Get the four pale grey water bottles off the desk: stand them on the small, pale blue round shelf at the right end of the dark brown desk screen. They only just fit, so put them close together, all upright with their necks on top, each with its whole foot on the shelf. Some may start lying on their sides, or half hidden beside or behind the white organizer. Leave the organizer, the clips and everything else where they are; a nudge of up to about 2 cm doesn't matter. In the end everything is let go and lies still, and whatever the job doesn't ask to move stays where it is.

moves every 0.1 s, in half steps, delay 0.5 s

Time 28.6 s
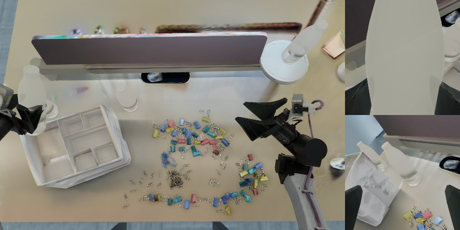C576 R552675296427485566549557566087 L410650296536538585590511457056

R478478471496486503500 L567470512507510482490
R476476468496484503500 L580470514506512479490
R480476471498486502500 L567474510505510483490
R480474471500486502500 L568484506500512480490
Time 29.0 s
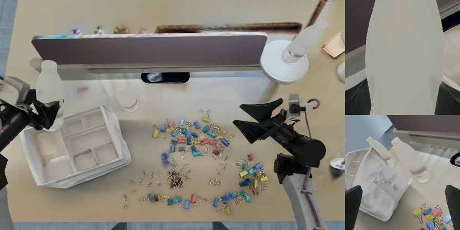C576 R549674294423485562543559568087 L424648299544534583588504452056

R480474469498486502500 L572490507498514478490
R476474468498484502500 L584492505497516474490
R480474471498486502500 L569496501496516478490
R480474471498486502500 L570500495493518475490
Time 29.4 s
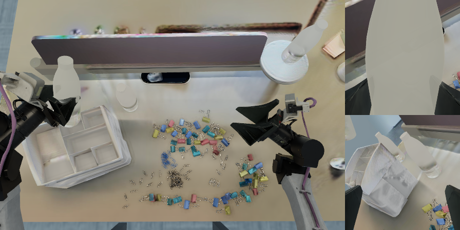C576 R546674292420486558538562569087 L435646301551529581585497448056

R478474470498484502500 L574494492493520473490
R476472468498484502500 L575494488493520471490
R473472464496482503500 L587488476492528467490
R472470460494480503500 L589492467489532463490
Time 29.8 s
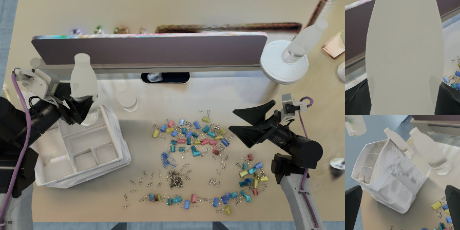C576 R543672289417485554533564569087 L447645301558525578582488443056

R477470466496484503500 L565484466492526469490
R475470464496482503500 L565478455490528467490
R472468460496480503500 L567468447491530463490
R470468457494478503500 L578464437488534459490
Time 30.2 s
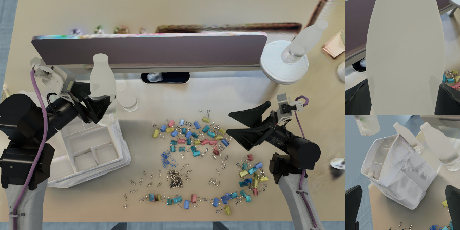C576 R541672286414485549528566570087 L458648302566520572575476438056

R468466457493476503500 L584464425484538458490
R477470466494482501500 L559454432490530469490
R480470467494484501500 L557450432489528472490
R480468467496484501500 L559446436490528469490
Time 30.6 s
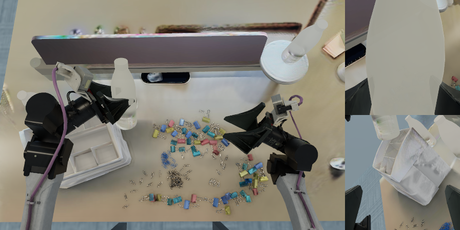C576 R537670283411485542521569569087 L470654301577514562562460432056

R480466469498484500500 L550446442493524473490
R478466468498484500500 L558458438487526474490
R480464467498484500500 L562464442485526474490
R480462469498484500500 L560466448483524477490
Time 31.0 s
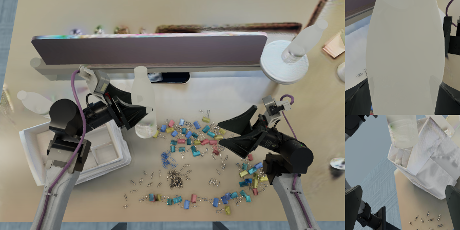C576 R533669278407484534513572568087 L483658296587505549543445429056

R482462471500486500500 L554476453482522479490
R485464474500488500500 L544488465483518483490
R488466478502490500500 L534498477481514485490
R490466479504490499500 L528502489484510489490
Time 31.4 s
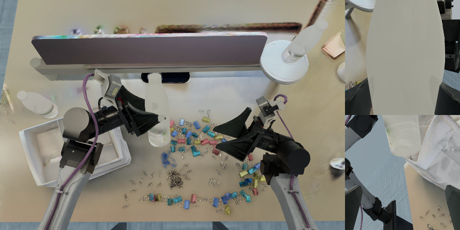C576 R529668275405485529508576565087 L493655290592495538527437427056

R492466481506492499500 L523504494484508491490
R493468483504494499500 L520504496488506492490
R493470485504494501500 L516502497491504494490
R495470485506494501500 L514500499493504493490
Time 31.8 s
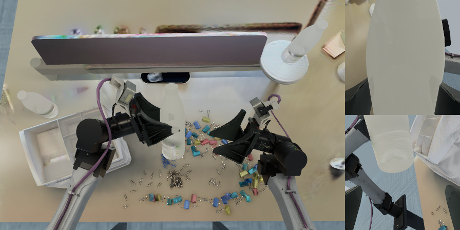C576 R527667272404485523503578562087 L502652281596487526511432428056

R495472487504494499500 L514500499493504493490
R496476489 L514500499493504493490
R496476491 L513502502493502495490
R496476491 L507502505495500497490
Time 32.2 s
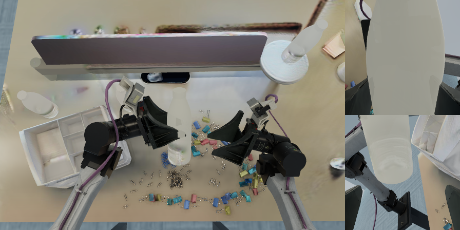C576 R526666271403486521501579562087 L506652278596485522504427432056

R497476493 L503500507
R497476493 L500498510
R499474492 L500498510
R499474492 L500498510
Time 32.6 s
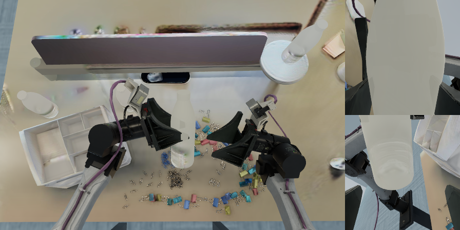C576 R525665269403485519500579562087 L509652277597483519500425434056

R499476492 L500498510
R499482494 L500496508
R499490496 L499492506
L497490505
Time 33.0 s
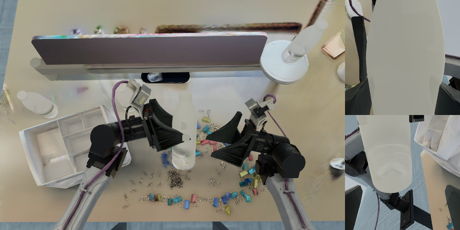C576 R525665269403485519500579561087 L509653276597483519500424435056

L497490505
L498490502
L498492502
L498492502
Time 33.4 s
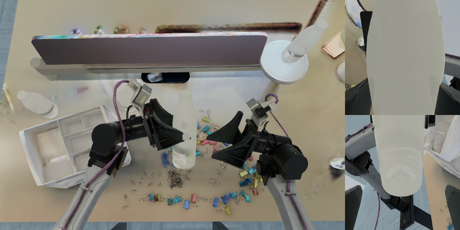C576 R525662268403485518500577563087 L510654277597484519499423436056

L498492500
L500492500
L500492500
L500494498
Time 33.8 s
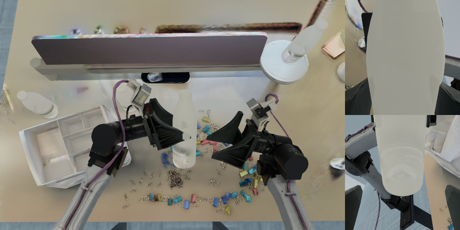C576 R525662268403485517500577563087 L510653277597483520500423436056

L500496500
hold
hold
hold
hold
